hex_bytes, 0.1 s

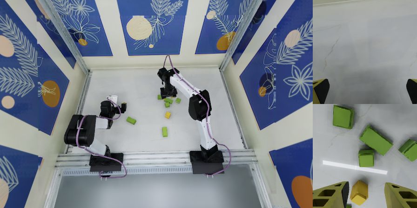R 70 865 554, 0 100 3, 98 0 19, 41. L -292 901 539, 8 49 87, 99 4 -12, 93. Camera 965, -1 86 51, 100 1 0

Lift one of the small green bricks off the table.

7F98038028087F980691F800800800800800800000
